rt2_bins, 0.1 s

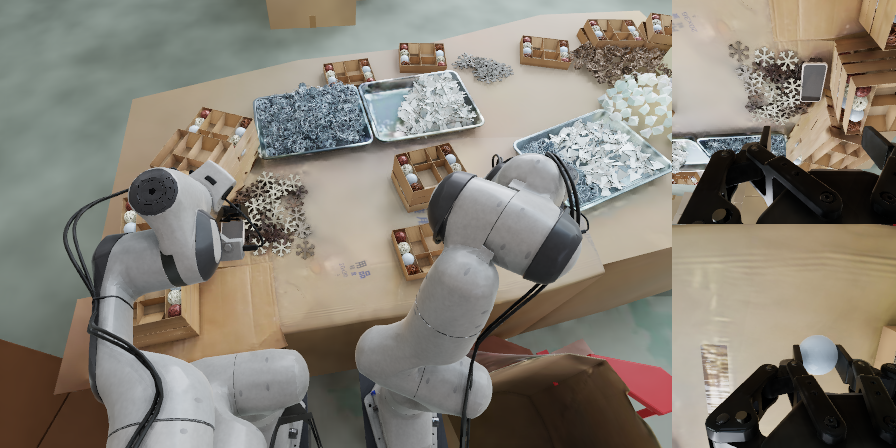R 385 -550 89, 0 0 -100, -17 99 0, 37. L 347 230 387, 45 1 -89, -2 100 0, 88. Camera -158 -11 1125, 54 -2 -84, -7 -100 -2

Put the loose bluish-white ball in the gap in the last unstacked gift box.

0 128 128 128 128 128 128 254 128 128 128 128 128 128 0
